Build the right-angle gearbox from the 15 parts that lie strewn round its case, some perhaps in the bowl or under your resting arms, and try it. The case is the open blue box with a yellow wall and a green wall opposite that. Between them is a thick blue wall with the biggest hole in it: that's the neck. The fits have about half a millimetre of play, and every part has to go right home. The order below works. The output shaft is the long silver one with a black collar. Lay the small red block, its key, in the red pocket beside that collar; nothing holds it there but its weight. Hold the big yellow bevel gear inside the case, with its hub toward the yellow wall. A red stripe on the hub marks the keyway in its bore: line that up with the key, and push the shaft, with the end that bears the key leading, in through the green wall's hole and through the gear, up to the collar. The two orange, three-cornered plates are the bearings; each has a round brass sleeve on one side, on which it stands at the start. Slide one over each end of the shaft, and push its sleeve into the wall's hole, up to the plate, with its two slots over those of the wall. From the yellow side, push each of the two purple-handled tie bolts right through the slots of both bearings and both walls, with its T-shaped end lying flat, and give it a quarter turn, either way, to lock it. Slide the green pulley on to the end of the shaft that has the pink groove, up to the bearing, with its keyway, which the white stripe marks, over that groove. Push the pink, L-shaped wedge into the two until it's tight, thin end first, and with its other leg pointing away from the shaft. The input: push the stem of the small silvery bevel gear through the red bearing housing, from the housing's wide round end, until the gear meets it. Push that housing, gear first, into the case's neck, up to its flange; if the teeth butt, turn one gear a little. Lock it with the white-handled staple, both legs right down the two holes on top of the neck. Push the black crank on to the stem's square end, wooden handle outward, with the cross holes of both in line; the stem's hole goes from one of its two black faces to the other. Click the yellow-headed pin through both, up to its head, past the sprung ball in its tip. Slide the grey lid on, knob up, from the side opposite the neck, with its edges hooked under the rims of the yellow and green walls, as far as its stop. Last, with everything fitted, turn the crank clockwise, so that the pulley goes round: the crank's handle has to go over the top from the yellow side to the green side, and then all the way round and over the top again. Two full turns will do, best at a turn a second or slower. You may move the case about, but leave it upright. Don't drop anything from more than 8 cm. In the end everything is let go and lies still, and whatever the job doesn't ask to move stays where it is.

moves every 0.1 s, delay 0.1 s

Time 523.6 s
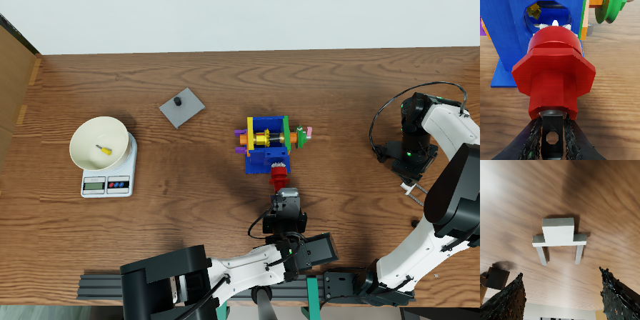C571 R615687301535587465568501573048 L521678288500548588600501500011

L495495505
L495495505
L495495505
L496495505
L496495505
L497495504
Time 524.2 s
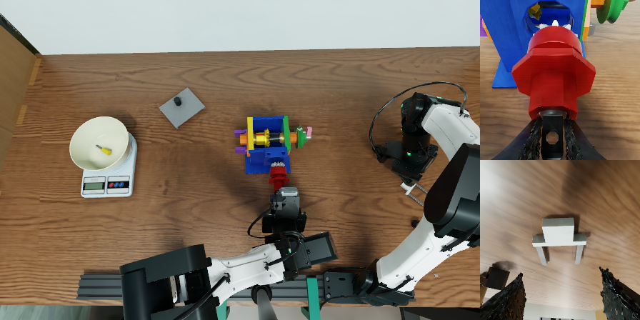C571 R615687301535587465568501573048 L520678289499548588600502500011

L497495503
L497495503
L497494503
L497494503
L497494503
L497494503
L497494503
L498495503
L499496502
L499498501
